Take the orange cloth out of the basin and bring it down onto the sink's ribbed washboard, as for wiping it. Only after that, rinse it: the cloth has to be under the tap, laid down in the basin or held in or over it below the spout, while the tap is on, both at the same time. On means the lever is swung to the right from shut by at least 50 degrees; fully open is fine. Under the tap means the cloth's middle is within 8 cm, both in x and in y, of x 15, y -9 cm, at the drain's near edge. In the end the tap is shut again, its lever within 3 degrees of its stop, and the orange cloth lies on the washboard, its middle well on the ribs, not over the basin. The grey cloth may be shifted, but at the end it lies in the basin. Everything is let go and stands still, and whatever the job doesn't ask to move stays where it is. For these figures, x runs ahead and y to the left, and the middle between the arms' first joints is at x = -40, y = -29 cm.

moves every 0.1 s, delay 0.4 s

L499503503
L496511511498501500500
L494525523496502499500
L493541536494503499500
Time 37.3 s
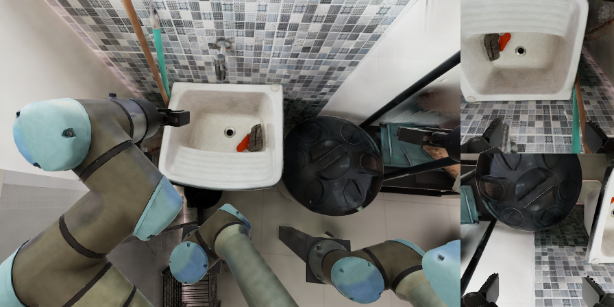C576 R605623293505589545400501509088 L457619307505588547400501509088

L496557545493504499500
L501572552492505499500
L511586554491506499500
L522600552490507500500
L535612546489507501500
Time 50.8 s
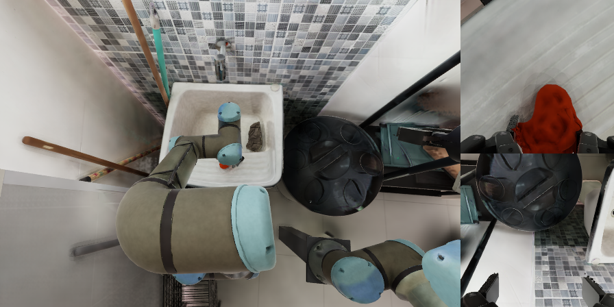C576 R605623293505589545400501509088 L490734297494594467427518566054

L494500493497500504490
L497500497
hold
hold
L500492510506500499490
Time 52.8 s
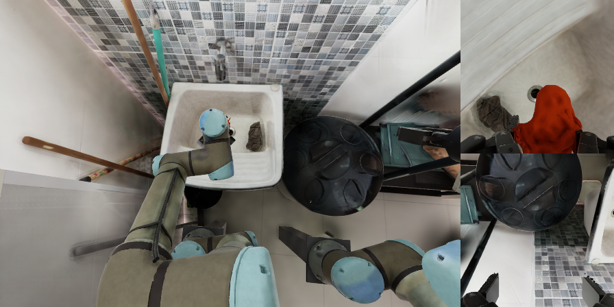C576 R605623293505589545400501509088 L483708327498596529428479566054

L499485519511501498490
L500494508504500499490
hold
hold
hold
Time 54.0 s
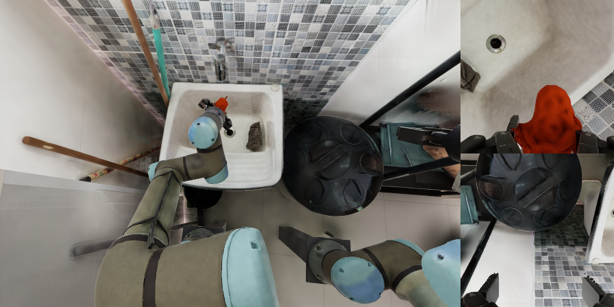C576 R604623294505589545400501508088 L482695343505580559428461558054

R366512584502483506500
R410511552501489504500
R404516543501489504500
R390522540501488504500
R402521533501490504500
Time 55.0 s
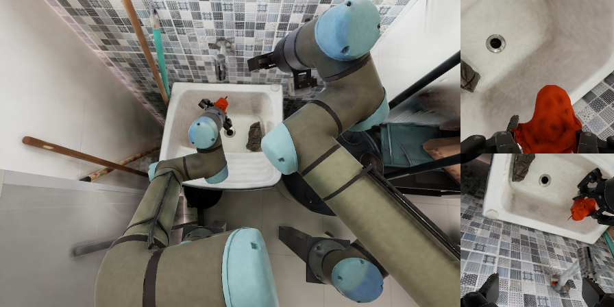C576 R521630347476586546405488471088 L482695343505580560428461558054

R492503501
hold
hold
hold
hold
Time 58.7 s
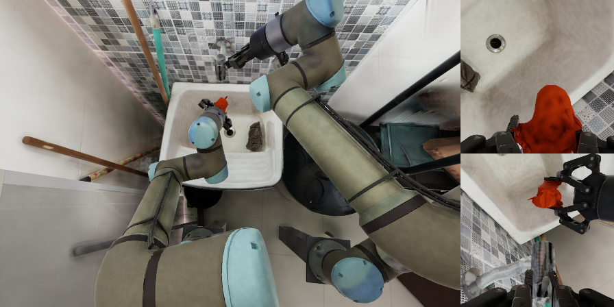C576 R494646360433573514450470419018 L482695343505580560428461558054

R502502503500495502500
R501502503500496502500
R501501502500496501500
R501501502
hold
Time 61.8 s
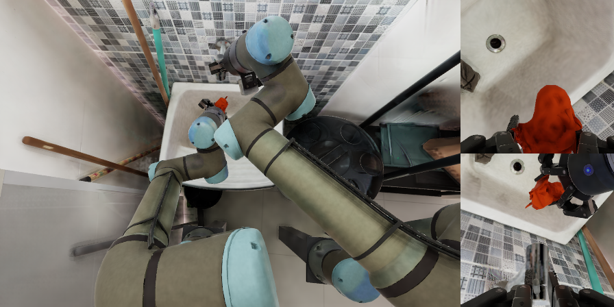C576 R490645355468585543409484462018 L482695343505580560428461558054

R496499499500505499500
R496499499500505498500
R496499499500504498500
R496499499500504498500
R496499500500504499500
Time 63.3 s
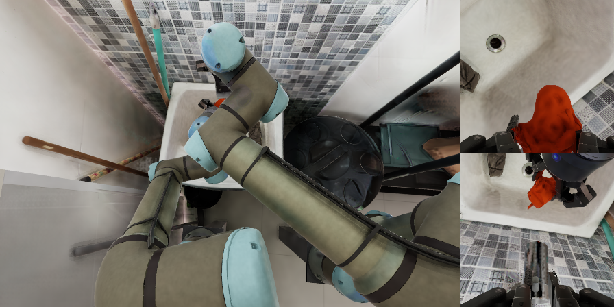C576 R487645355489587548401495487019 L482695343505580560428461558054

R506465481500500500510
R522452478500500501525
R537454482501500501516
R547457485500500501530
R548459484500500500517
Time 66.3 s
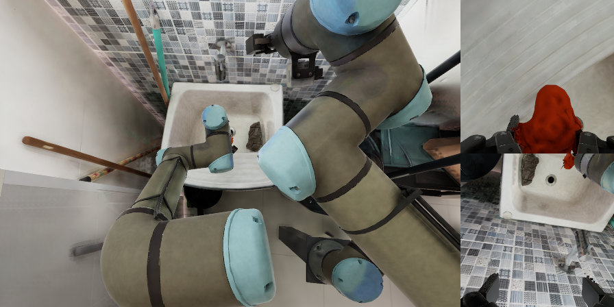C576 R523608340489587548401494488088 L486727310502600495427505568054

L500501497
hold
hold
hold
hold
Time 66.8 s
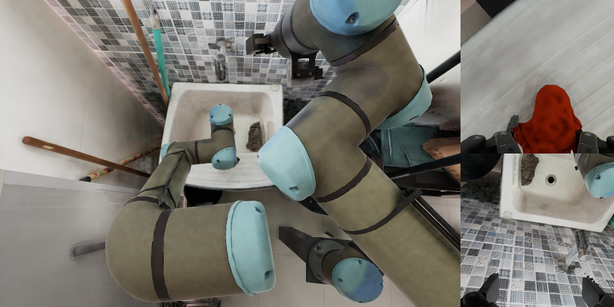C576 R523608340489587548401494488088 L487730296498596472428518567054

L498503497499500501490
L495505495498500502490
L494505494498500503490
L495504495497500503490
L495504495497500503490
L495504495497500502490
L495503496
L496502495498500502490
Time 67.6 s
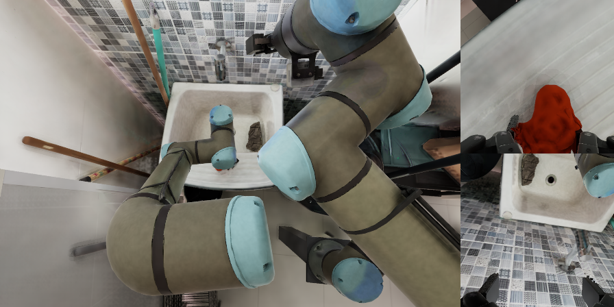C576 R523608340489587548401494488088 L485732295496595470427518566054

L496502495498500502490
L496502495497500503490
L500500500500500500490
L500500500
hold
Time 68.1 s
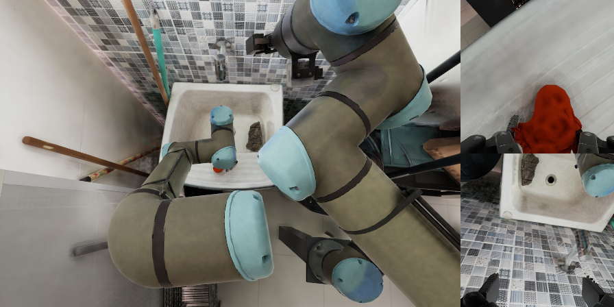C576 R523608340489587548401494488088 L484733293493594466427518566054

hold
hold
hold
L500500500500500500522
L500500500500500501522
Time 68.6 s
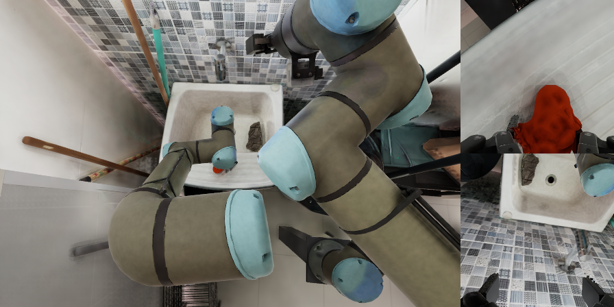C576 R523608340489587548401494488088 L483733293492594466427518566054

L500500500500500501522
L500500500500500500517
hold
hold
hold
hold
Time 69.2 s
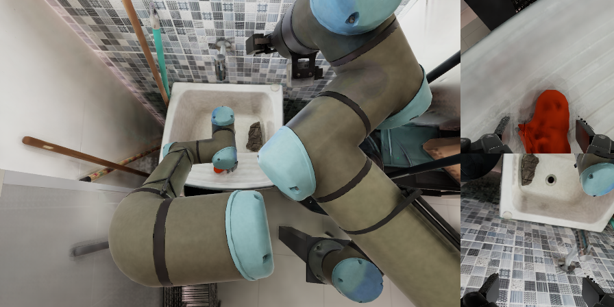C576 R523608340489587548401494488088 L483733292492594466427517566074

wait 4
L500488502
L500476503
L500461503506500499508
L500457501511501498508
L501455498517502496510
L501457498519502496500
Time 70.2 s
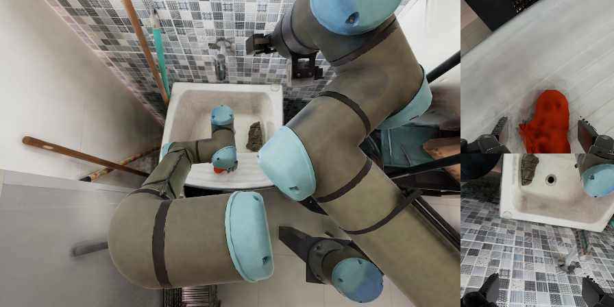C576 R523608340489587548401494488088 L483731293492594466427518566076

L500460497520502495500
L500463498519501496500
L500478498511501497500
L500491499505500499500
hold
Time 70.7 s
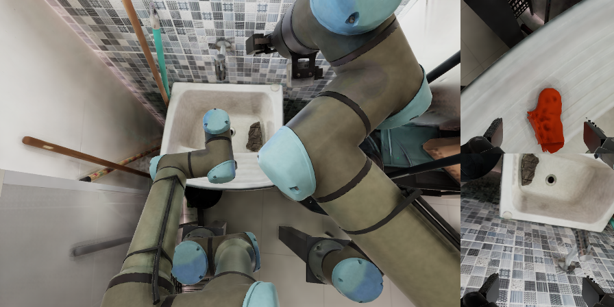C576 R523608340489587548401494488088 L483712293496599487429507570086

hold
hold
hold
hold
hold
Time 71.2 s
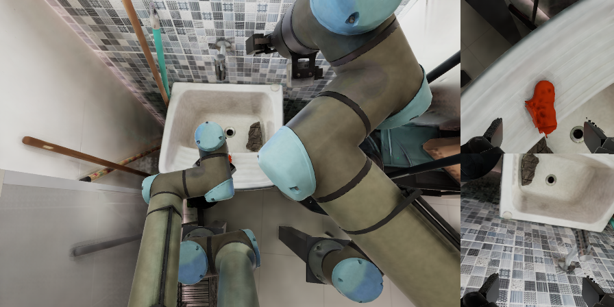C576 R523608340489587548401494488088 L483705292499600500429499571086

hold
hold
hold
hold
hold
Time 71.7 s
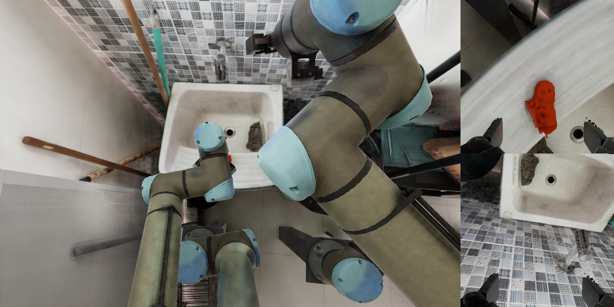C576 R523608340489587548401494488088 L483705292499600500429499571086

hold
hold
hold
hold
hold
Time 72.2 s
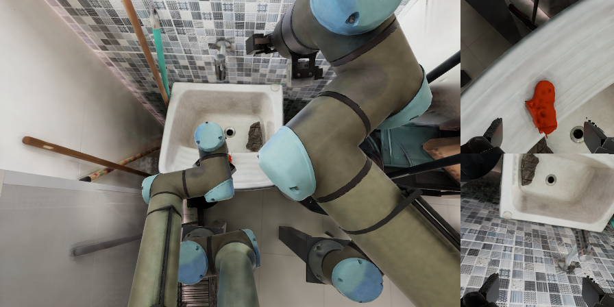C576 R523608340489587548401494488088 L483705292499600500429499571086

done
